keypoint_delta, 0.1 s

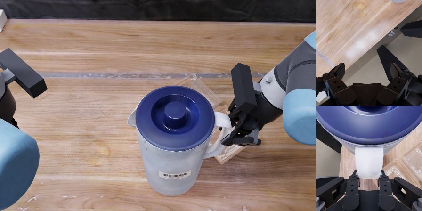R 151 653 401, -43 90 1, 1 0 100, 28. L -253 545 307, -1 100 0, 73 1 -69, 85. Camera 862, 0 81 59, 100 0 0

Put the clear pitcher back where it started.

R481480528500500528500500472 L500500500
